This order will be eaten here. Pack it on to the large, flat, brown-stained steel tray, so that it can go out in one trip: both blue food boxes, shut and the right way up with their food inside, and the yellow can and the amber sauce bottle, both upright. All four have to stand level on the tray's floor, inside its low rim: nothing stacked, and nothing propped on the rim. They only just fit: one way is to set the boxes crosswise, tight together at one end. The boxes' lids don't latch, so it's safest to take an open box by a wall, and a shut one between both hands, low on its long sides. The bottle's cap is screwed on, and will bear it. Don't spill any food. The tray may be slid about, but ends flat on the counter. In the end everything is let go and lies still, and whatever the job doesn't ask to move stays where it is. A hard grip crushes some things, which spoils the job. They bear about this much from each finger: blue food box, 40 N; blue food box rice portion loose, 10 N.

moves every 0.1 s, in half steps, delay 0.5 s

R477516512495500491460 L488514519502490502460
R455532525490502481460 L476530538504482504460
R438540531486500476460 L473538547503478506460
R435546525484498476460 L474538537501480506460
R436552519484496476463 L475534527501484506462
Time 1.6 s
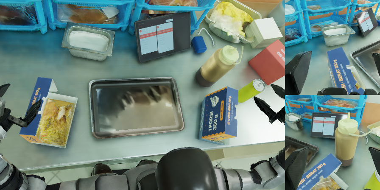C564 R625646323446525580583502556082e627661262 L457649309540526588591496459082e466664249

R449546510488496481480 L480526518501488506478
R450550499488494481500 L482522498501492506500
R451556489486492478500 L482524480499492506500
R463542488490492483500 L488514481499494506500
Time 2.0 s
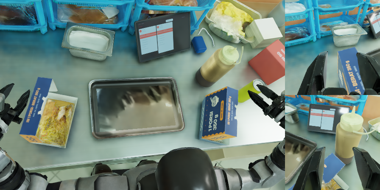C564 R617652327451536579584495555021e627663263 L452655315529525593596498471022e466668250

R468536480492490485500 L493510469501498508500
R471532475493490487500 L496514459501500508500
R473528473493490487500e502498480 L497514457501498508500
R479514476497492490500e504492480 L500508464501500508500
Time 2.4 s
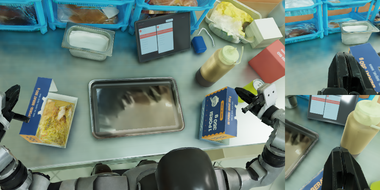C564 R608661328454549574581489558000e627664264 L448661316522526594597500478000e467672249

R482504480499492492500 L501506470499502506500e505504468
R486496484503492494500 L501508474e505500470
R491498487500494496500 L504504480502504504500
R493498489500496496500 L504500484504502504500
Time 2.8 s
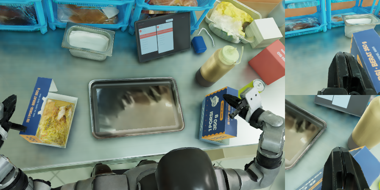C564 R602669324455558568576485563000e627665262 L447665310519528594598502479000e468675245

R493498489500496496500 L504502484
R493500489 L504504484
R495500489500498498500 L502504484
R495498491500498498500 L502504486500502504500e504494478
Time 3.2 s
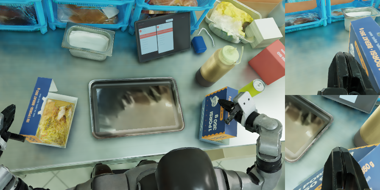C564 R600670321455562564572483567000e627665260 L447667305519530593598504479000e469676241

R498498496 L501502490e502492482
Re501492492 L502496496
Re501492492 L500490500
R502494502 L500492500
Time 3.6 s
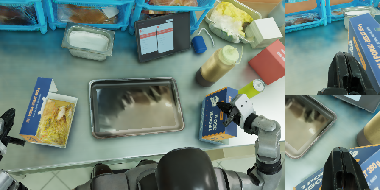C564 R598671319455563563570481569000e627664259 L447668303519529594598505478000e470677239

R502490502 L502494500
R502496502 L500494498
L500496498
hold
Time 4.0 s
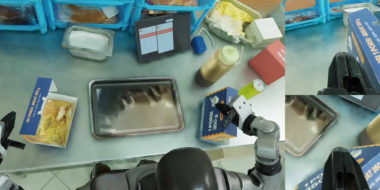C564 R598672318455565561569481570000e627664258 L447670302520531593597506477000e470677237

hold
hold
hold
hold
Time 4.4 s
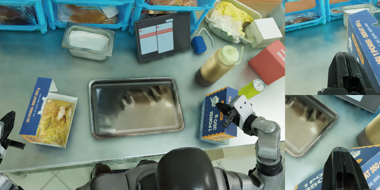C564 R598671318455564563569481569000e627664258 L447669302519530593597507478000e470677237

R506518499 L512524499
R512536499 L523548496
R530536497 L541552496496502500500
R545526495 L553536498494506503500
R555520494502502496500 L567520495489508505500
R559516492504504496500 L573514494487510505500
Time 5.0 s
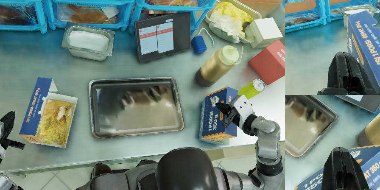C564 R598672318454563562570482569000e627664257 L447669301519529594597507478000e471678236

R557522492504502496500 L575516492485510504500
R555528494 L571524492483510504500
R547538493502502496500 L565538491481510504500
R541548492 L559546492481510504500
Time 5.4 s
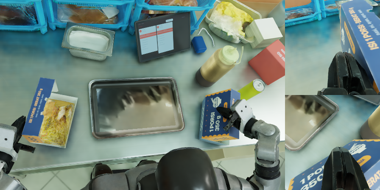C564 R604678317454564562570483569000e627668252 L455677300521532592597507475000e474683233

R531552493 L549556493481510504500
R523548494498500496500 L537554496483510504500
R515542496 L525548497487506505500
R510534497 L514542500490504503500
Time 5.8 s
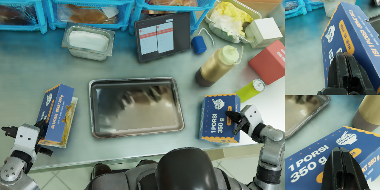C564 R613682316455562564572482567000e625670247 L467679299525540588595508469000e477684230

R506528499500500498500 L508536499490504503500
R502522498 L504532498492504503500
R500516498 L502528498492502503500
R500514500 L502524498494500501500
